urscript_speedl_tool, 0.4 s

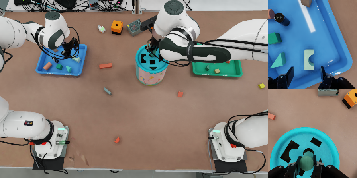R 97 771 536, -10 98 19, 85 -1 52, 30. L -438 933 624, -9 99 5, 48 0 88, 62. Camera 1024, -2 93 36, 100 2 0

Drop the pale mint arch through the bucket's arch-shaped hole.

speedl(in_tool([0.000, 0.002, -0.001, 0.00, 0.00, 0.00]), a=5) # right
rq_move(254) # right
speedl(in_tool([0.000, 0.000, 0.000, 0.00, 0.00, 0.00]), a=5) # left
rq_move(81) # left
